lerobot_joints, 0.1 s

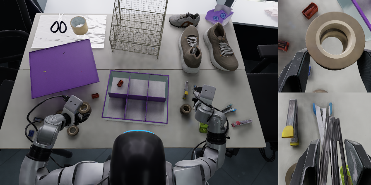R joints -29 -44 -16 -12 97 71 -70, 321 -278 78, 66 -25 -71, -32 -95 4, 27. L joints 5 71 28 -28 -56 63 -29, 251 236 90, 55 -35 -76, -53 -84 1, 49. Camera -2 7 851, 41 -1 -91, 1 -100 1
{"right_j1.pos": -29.2, "right_j2.pos": -44.0, "right_j3.pos": -15.5, "right_j4.pos": -12.3, "right_j5.pos": 97.1, "right_j6.pos": 71.4, "right_j7.pos": -69.6, "right_grip.pos": 33, "left_j1.pos": 4.9, "left_j2.pos": 71.4, "left_j3.pos": 27.6, "left_j4.pos": -27.9, "left_j5.pos": -55.8, "left_j6.pos": 62.9, "left_j7.pos": -29.3, "left_grip.pos": 61}

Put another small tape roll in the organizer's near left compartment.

{"right_j1.pos": -37.9, "right_j2.pos": -39.8, "right_j3.pos": -6.8, "right_j4.pos": -8.4, "right_j5.pos": 98.3, "right_j6.pos": 71.9, "right_j7.pos": -74.7, "right_grip.pos": 0, "left_j1.pos": -7.9, "left_j2.pos": 71.5, "left_j3.pos": 15.9, "left_j4.pos": -28.6, "left_j5.pos": -59.9, "left_j6.pos": 66.9, "left_j7.pos": -23.1, "left_grip.pos": 8}
